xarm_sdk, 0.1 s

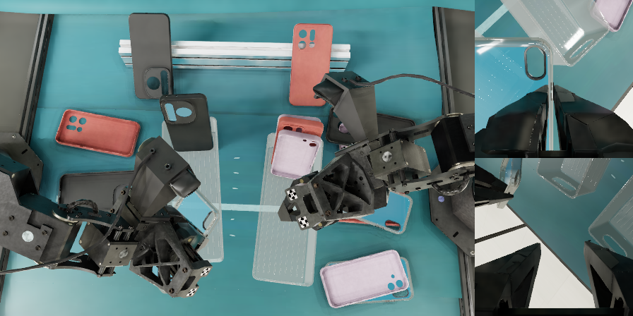R -65 -93 261, -15 62 -77, 40 -67 -63, 33. L -106 34 216, 9 -56 -82, -66 -65 38, 2. Camera -158 -31 790, 28 3 -96, 4 -100 -2
right.set_servo_cartesian([-65.4, -92.7, 260.6, -140.7, -8.4, 23.9])
right.set_gripper_position(411)
left.set_servo_cartesian([-105.7, 33.6, 215.8, 155.4, -25.5, -34.0])
left.set_gripper_position(23)

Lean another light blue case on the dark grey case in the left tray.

right.set_servo_cartesian([-82.0, -81.2, 277.9, -137.7, -4.9, 20.1])
right.set_gripper_position(421)
left.set_servo_cartesian([-121.5, 8.0, 223.2, 152.1, -27.3, -29.6])
left.set_gripper_position(0)
